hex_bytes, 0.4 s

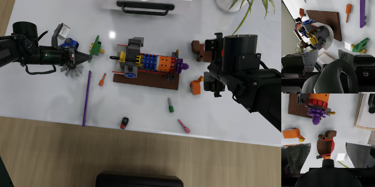R 198 562 240, -7 83 56, -8 -56 82, 69. L -188 638 286, 80 56 21, -59 74 32, 49. Camera 773, 0 97 24, 100 0 0

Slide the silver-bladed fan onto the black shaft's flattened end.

8008008008008008002C588790472C77871DE12675
